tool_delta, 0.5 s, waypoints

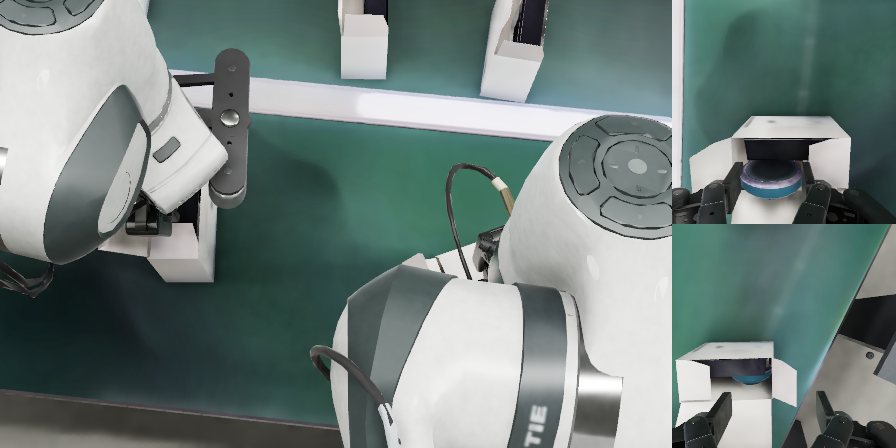R 149 706 105, 4 100 -7, 33 -8 -94, 73. L -160 751 257, 0 100 0, -1 0 -100, 52. Camera 852, 0 96 28, 100 0 0

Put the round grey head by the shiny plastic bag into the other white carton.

R500500500500500500499 L501499499500500500515
